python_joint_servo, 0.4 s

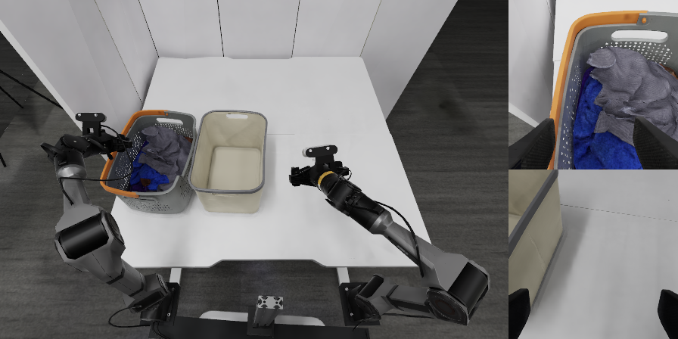R joints 40 73 -60 -40 43 51, 331 -150 285, 74 12 -66, 16 -99 0, 98. L joints 33 97 -85 -33 47 48, 442 468 280, 72 -3 -70, -6 -100 -1, 59. Camera -107 22 953, 54 0 -84, 0 -100 0
right.servo_j([0.700, 1.282, -1.050, -0.690, 0.748, 0.891])
right.gripper.move(0.098)
left.servo_j([0.567, 1.695, -1.488, -0.578, 0.827, 0.839])
left.gripper.move(0.059)

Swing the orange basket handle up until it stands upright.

right.servo_j([0.702, 1.275, -1.035, -0.701, 0.731, 0.893])
right.gripper.move(0.100)
left.servo_j([0.664, 1.788, -1.559, -0.645, 0.894, 0.963])
left.gripper.move(0.060)
